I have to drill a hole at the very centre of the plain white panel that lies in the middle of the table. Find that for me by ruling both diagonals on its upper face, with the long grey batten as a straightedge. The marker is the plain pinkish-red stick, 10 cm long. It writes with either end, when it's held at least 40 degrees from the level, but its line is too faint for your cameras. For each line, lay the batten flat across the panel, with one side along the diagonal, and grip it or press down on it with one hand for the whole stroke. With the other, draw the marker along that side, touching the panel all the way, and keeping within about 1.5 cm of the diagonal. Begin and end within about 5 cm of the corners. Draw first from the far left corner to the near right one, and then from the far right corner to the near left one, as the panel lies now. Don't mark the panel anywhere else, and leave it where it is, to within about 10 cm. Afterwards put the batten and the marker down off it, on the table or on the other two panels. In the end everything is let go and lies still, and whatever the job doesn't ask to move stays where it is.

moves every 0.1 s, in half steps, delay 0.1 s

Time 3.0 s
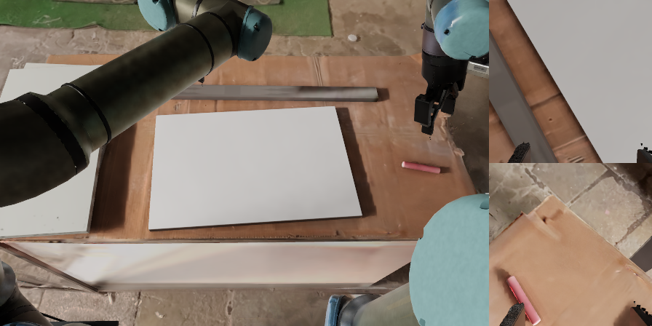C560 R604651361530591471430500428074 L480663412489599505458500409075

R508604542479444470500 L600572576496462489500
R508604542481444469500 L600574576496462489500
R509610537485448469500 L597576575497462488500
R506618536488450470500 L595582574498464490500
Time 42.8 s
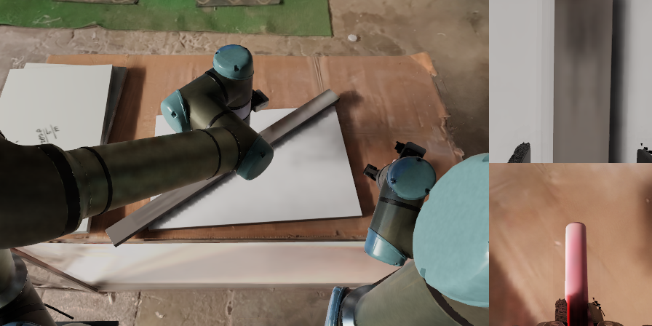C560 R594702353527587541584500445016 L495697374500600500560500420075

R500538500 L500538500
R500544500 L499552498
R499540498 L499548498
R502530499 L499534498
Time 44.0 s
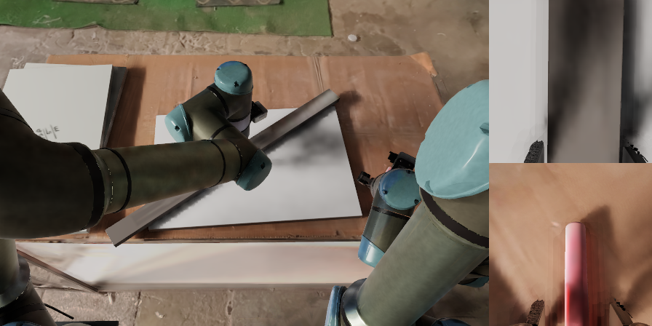C560 R594712353527587541584500445048 L495707374500600500560500420053

L500498500500500500460
L500498500500500500460
L500498500500500500460
hold
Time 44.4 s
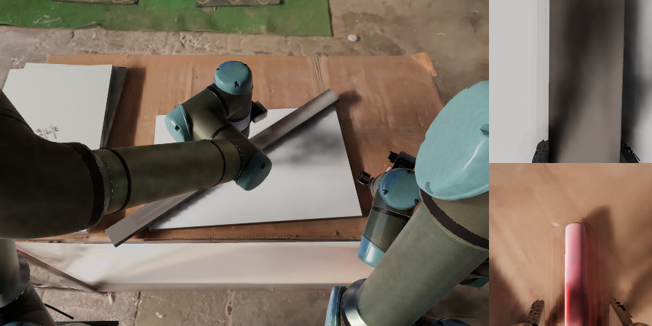C560 R594712353527587541584500445048 L495707374499600500560500420049

R500486500 L501484502
R500470500 L501470502501500497490
R501430502 L493442503
R501400504 L482424503503496497490
R501376504 L442426506502488499490
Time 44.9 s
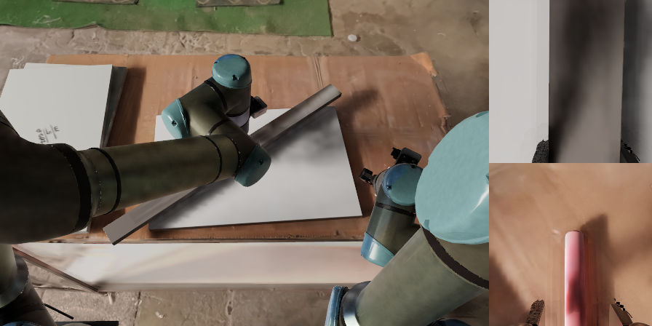C560 R594705353527587541584500445048 L494701374501600500560500420049

R501376502 L411442510502480499490
R501406502 L374472514500474500490
R501434502 L364488516502472499490
R500474500 L353502516500470500490
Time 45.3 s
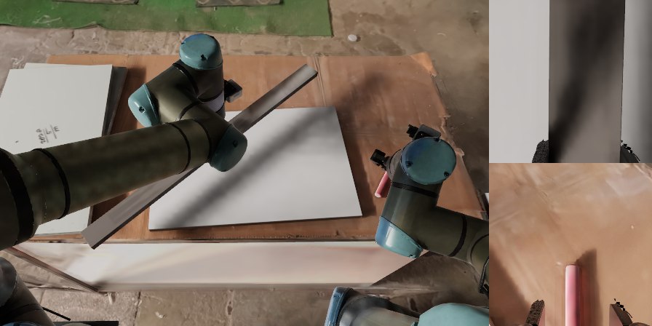C560 R594685353527587541584500445048 L478691376501600501569500428049

R501486502 L353502516500470500490
L353502516500470500490
L355502515502470499490
L355502515500468500490
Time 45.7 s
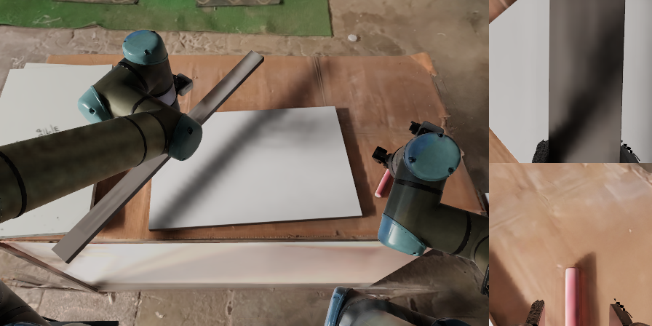C560 R594683353527587541584500445048 L452691379501600501582500442049

L355504515500468500490
L353504516500470500490
L355504515500470500490
L353502516500470500490
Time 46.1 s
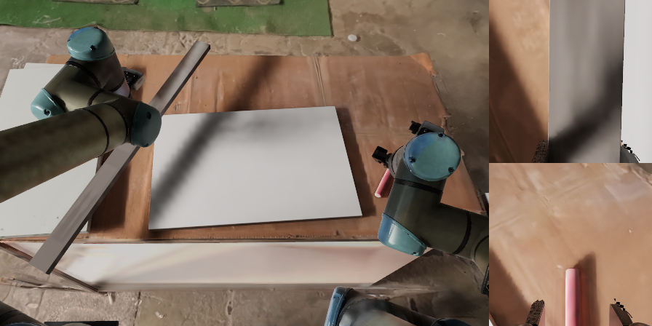C560 R594683353527587541584500445048 L426692382501600502591500459049

L355502515500470500490
L355504515500470500490
L356504517500470500490
L355504515500470500490
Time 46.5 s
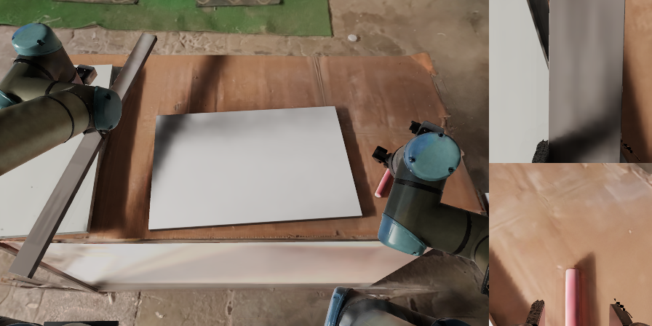C560 R594683353527587541584500445048 L399692384500600502597500477049

L353504516500470500490
L359508514500470500490
L362510515500470500490
L392524509500476500490
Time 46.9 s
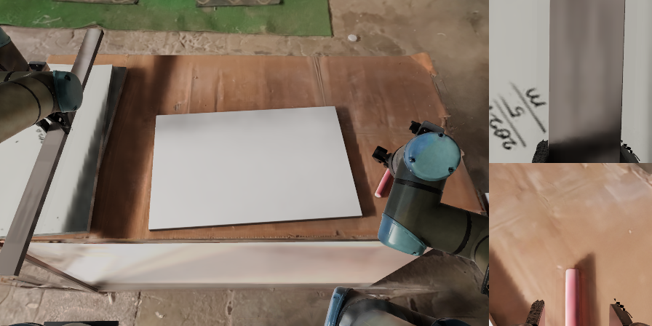C560 R594683353527587541584500445048 L374692387500600502600500496049

L416536510500482500490
L458546504498492501490
L477542503
L496532500
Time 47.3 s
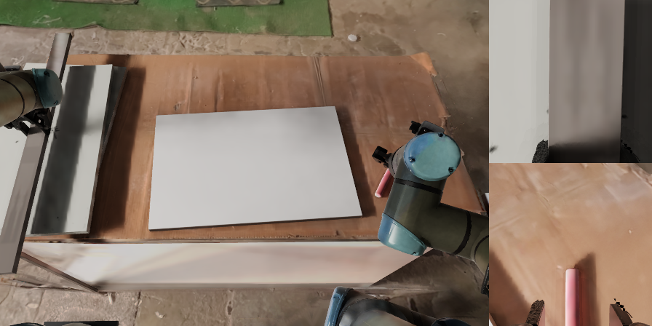C560 R594683353527587541584500445048 L360698389500600502600500506049

L497524499
L499512498500500500526
L499508498500500500526
L499504498500500500526
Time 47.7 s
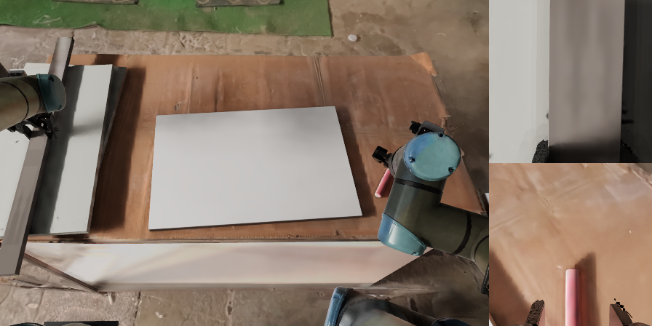C560 R594683353527587541584500445048 L360701389499600502600500506052

L499502498499500498519
L499488498499500498508
L499474498
L500430500
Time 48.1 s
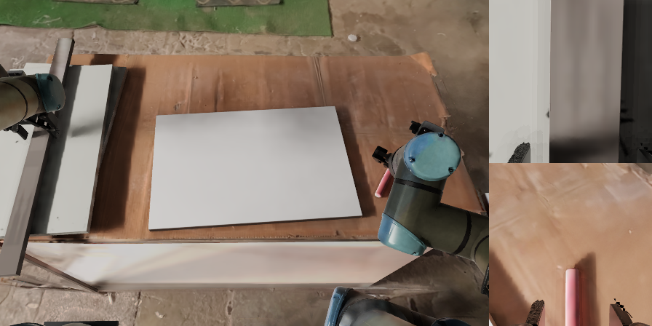C560 R594683353527587541584500445048 L360700389500600502600500506075

L500398500
L499372503
L498374501
L499404503
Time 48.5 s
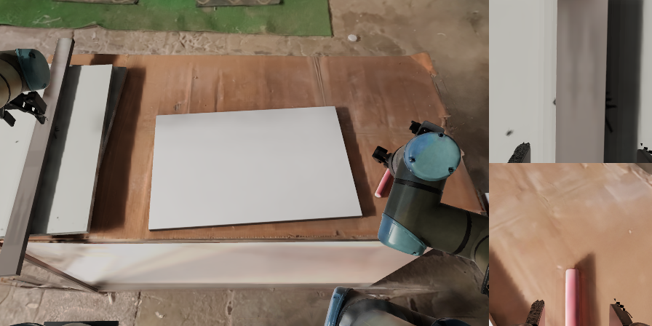C560 R594683353527587541584500445048 L360683389500600502600500506075

L500436500
L500474500
L500488500
hold
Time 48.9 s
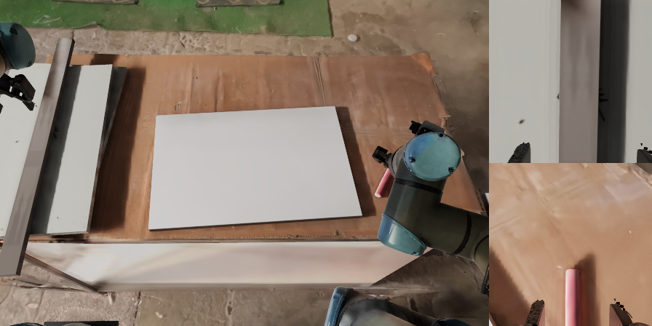C560 R594683353527587541584500445048 L360672389500600502600500506075

hold
hold
hold
hold
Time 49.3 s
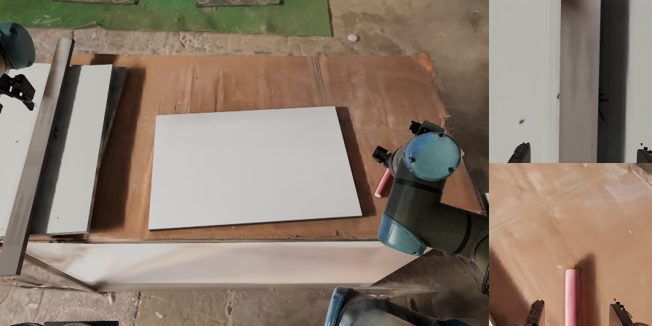C560 R594683353527587541584500445048 L360672389500600502600500506075

hold
hold
hold
hold
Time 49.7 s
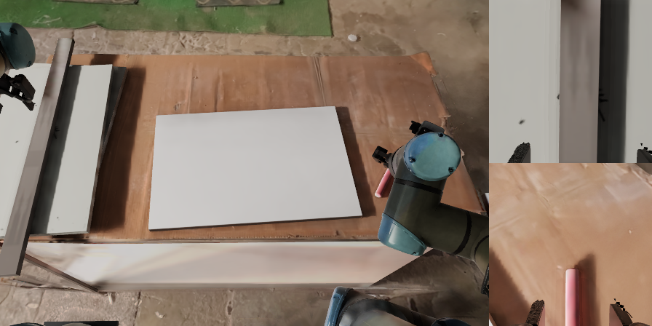C560 R594683353527587541584500445048 L360672389500600502600500506075

hold
hold
hold
